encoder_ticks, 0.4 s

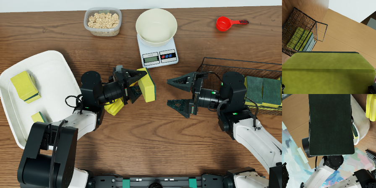R joints 12 77 29 26 -63 94, 278 -44 209, 26 95 -16, -42 -4 -90, 90. L joints -11 93 31 48 56 -102, 336 45 174, 39 -91 -15, 42 3 91, 56. Camera 17 26 915, 34 3 -94, -1 -100 -4
2186,2926,2381,2349,1335,3121,90,1922,3108,2400,2596,2679,892,56

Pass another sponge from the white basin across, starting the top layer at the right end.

2185,2928,2362,2365,1326,3134,91,1924,3109,2390,2606,2698,874,52
